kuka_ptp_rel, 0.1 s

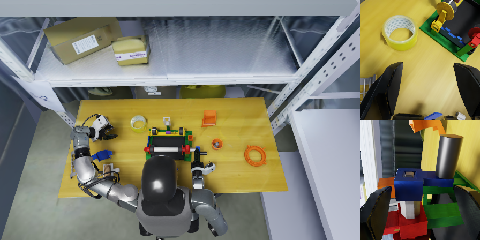R joints 12 -23 33 -35 88 -35 -9, 251 -148 105, 98 -4 -19, -19 -10 -98, 64. L joints -88 86 -73 42 -57 17 -82, 328 275 198, 37 -64 -67, -82 -57 10, 55. Camera -82 -38 1116, 46 -2 -89, 0 -100 2

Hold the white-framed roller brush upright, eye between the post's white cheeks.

R: PTP_REL {A1 -0.11, A2 -0.33, A3 0.17, A4 -0.02, A5 0.23, A6 0.24, A7 0.12}
R: GRIP(65.2)
L: GRIP(54.1)
